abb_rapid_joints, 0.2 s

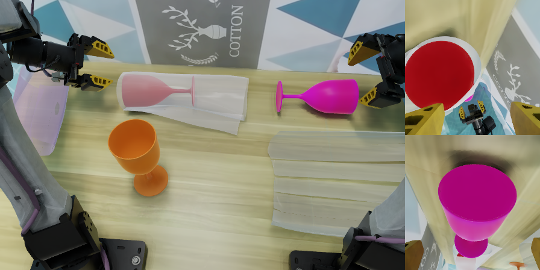R joints -21 116 93 -70 -27 61, 376 -293 106, 13 44 -89, -98 -9 -19, 93. L joints 26 119 85 -58 54 -52, 400 272 103, 33 -74 -59, 88 2 47, 56. Camera -84 -5 568, 55 7 -83, 7 -100 -4
T_ROB_R: MoveAbsJ [-21.1,115.7,92.8,-69.5,-26.8,60.6], vmax, fine, tool0;
T_ROB_R: g_MoveTo 93.2;
T_ROB_L: MoveAbsJ [25.7,119.1,85.2,-57.8,54.2,-52.4], vmax, fine, tool0;
T_ROB_L: g_MoveTo 56.2;

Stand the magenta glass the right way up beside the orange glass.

T_ROB_R: MoveAbsJ [-19.8,119.1,95.9,-70.3,-27.5,66.7], vmax, fine, tool0;
T_ROB_R: g_MoveTo 94.4;
T_ROB_L: MoveAbsJ [25.8,119.4,86.4,-56.5,53.8,-53.0], vmax, fine, tool0;
T_ROB_L: g_MoveTo 56.0;
